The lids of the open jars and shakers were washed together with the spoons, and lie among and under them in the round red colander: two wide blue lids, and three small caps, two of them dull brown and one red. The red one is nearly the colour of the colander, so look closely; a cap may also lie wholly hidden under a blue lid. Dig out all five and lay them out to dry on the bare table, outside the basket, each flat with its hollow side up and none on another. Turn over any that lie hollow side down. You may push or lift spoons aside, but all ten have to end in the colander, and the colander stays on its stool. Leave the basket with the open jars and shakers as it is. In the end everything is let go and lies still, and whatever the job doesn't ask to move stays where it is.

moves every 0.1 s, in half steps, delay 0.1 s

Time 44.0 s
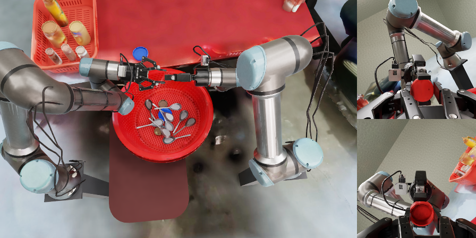C570 R480720378401490495489585552042 L482719377599512492487550414055

R529504504 L467498501500492500500
R544508511499500496490 L448508502501488509500
R554514519499500491490 L434520499501486516500
R553520532499500484490 L433552490503488537500
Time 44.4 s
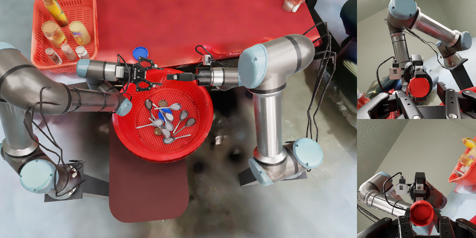C570 R484721379401491495490585552042 L478720377599513495489550414055

R548524542500500478490 L436580481503490554500
R537526550501500473490 L448618466504494577500
R528528556501500470490 L457648454506498595500
R520530559501498470490 L462678441508502611500
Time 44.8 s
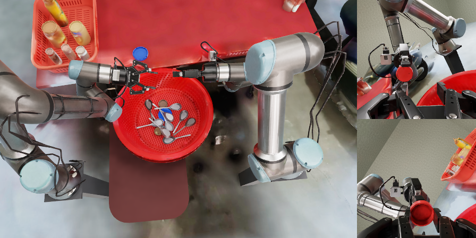C570 R489723384400501496498585552042 L472729375593536500481548414055

R516532559500498468490 L464696433508506623500
R516534562502498467490 L462710427508510633500
R516538562501498466490 L458714424508514637500
R519544574502500457490 L458712427509516634500
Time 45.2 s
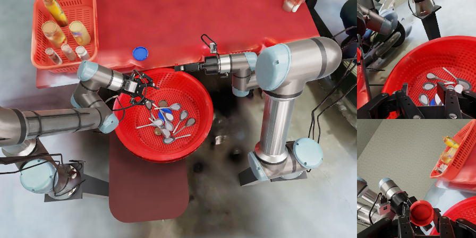C570 R491726392401513496509585553042 L469754367563577499458534415055

R521548585501500451490 L461706432508516630500
R527558607502498438490 L466694443507516609500
R532566628502498428490 L471686454506512590500
R537576654503498416490 L479666469504510563500
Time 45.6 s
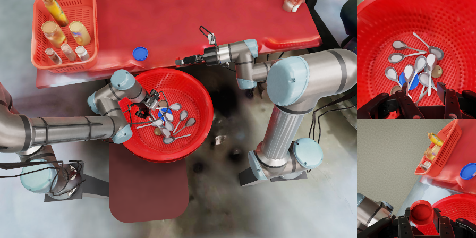C570 R493732404406534497527580553042 L465778359518598499442510419055

R543582674504498406490 L487652480504506541500
R547588690505496397490 L490624490501504523500
R550592701505496390490 L494600495501502512500
R552594709504496388490 L496568498
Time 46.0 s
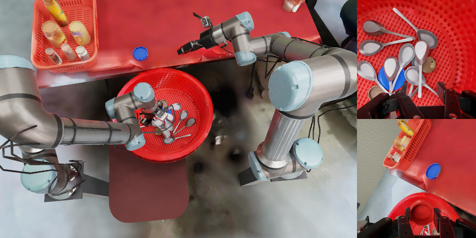C570 R498742427426567497556563554042 L463795357501600500439501421055

R555594712505498386490 L497542499
R553596710504498388490 L497524499
R551598707505498393490 L497512499
R547608686505498407490 L498506501
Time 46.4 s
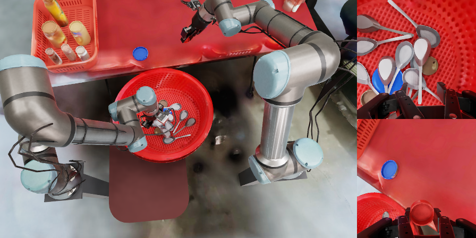C570 R504754453465594498578530555042 L463800357501600500439500421055

R540616666504498420490 L498504501
R531624631502498443490 L498504501
R524628602502500460490
R516614569501500477490
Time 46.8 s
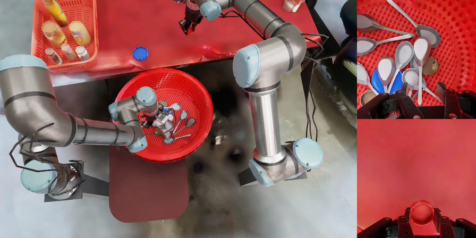C570 R509767472495600500583505556042 L463800357501600500439500421055

R510602547501500487490
R504576527500500493490
R500556514
R500536507
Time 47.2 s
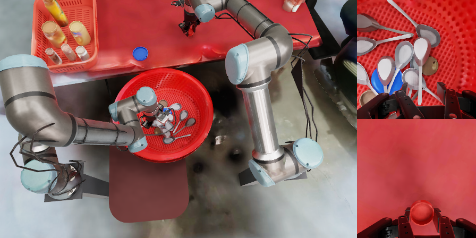C570 R510778478500600500583500556042 L463801357501600500439500421055

R499524503
R500514500
R499510498
R499506498
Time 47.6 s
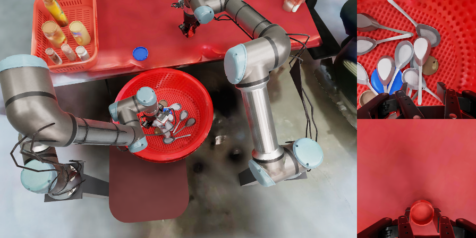C570 R510780478500600500583500556042 L463801357500600500439500421055

R499504498
R499504498
hold
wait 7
R500492500500500500514 L500508500500504500467
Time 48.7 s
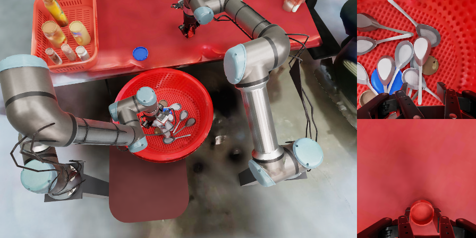C570 R510781478501600500583499556042 L463801357500600500439500421055

R502486499500500500513 L503514501500508500467
R502480499500500500513 L504522502500512500467
R500480500500500500513 L504524502501512502490
R501472502501500502512 L502524503500508500481
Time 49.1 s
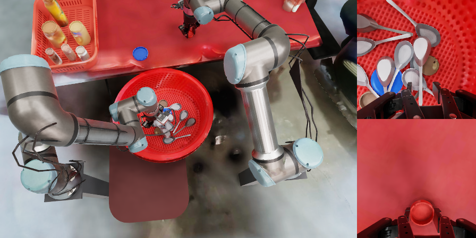C570 R510780478501600500583500556055 L463802357500600500436500423024

R499468503 L501526502
R499464503 L501526502
R499462503 L500528500
R501460502 L500528500
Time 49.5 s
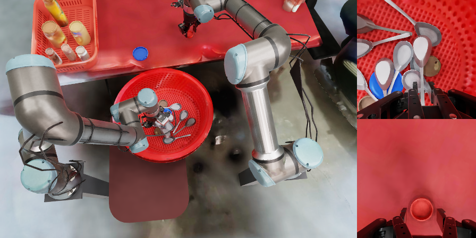C570 R510777478500600500583500556055 L464805357501600500435500424022

R501468502 L499522498
R501476502 L497516499
R501482502 L497510499
R501488502 L497506499
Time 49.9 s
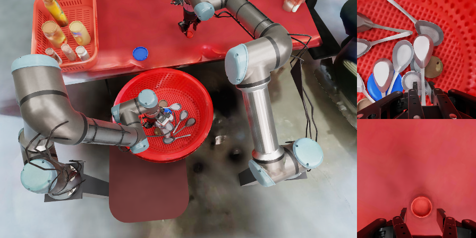C570 R510775478500600500583500556055 L464807357501600500434501424022

R501490502 L497504499
R501494502 L499504498
hold
hold
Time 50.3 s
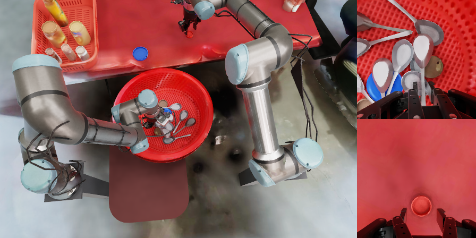C570 R510773478500600500583500556054 L464808357501600500434500424022

hold
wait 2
L500500500500500500479
R501500502 L500500500500500500479
R508484497 L500500500500500500479
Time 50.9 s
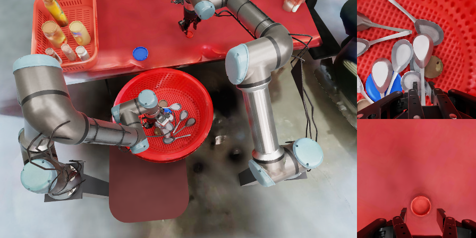C570 R510773478500600500583500556054 L464808357500600500434500424021

R516470492
R534442472 L500494500500500500492
R552422452 L500490500500500500493
R576406419 L497476502500506500493
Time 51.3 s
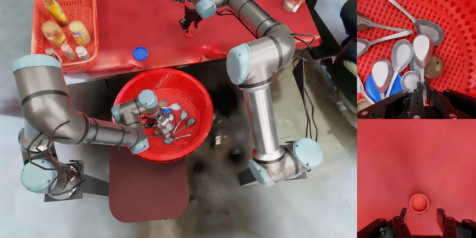C570 R513768477500600501583500556054 L464808357500600500434500424008

R593398391 L495460506500510500493
R610400363 L481454522500536500493
R618404343 L468452539500558500493
R616414336 L450462558500590500493
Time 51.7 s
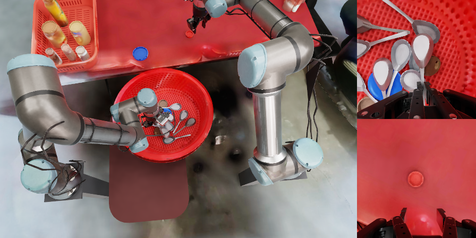C570 R524756464500600500583500556054 L462804358500600500428500430008

R613422339 L437472574500616500493
R596438360 L431488580500626500493
R580450383 L430500582500628500493
R554468420 L444516567500604500493
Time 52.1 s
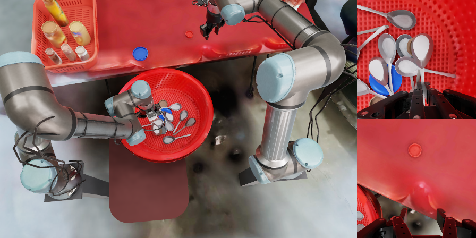C570 R537746446500600500583500556054 L455801367500600500405500470008

R533482449 L456530552500580500493
R519492470 L472536534500550500493
R509498484 L483538521502530499493
R504500492 L492528513502516499493
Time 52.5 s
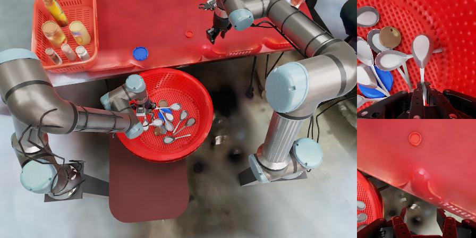C570 R541744439500600500583500556054 L450805372500600500400500502008

L496518508502508499493
L498512504
R498504504 L498506504
R498504504
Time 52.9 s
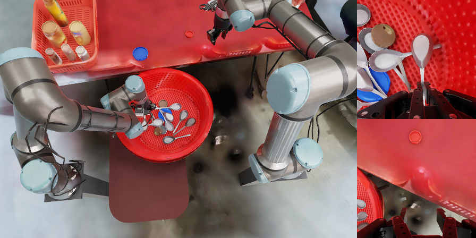C570 R541744439500600500583500556054 L450807373500600500400500505008

R498504504
R498502504
R498502504
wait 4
L502498499500500500540
L502498499500500500540
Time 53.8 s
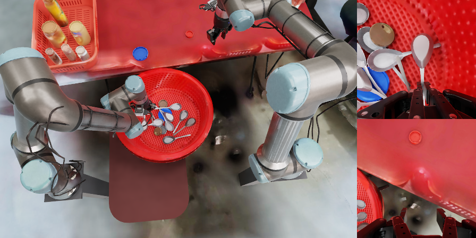C570 R541744439500600500583500556054 L449807374500600500400500505008

L502490499500500500540
L501482497500500500540
L511466488497504499537
L521452478496508498521
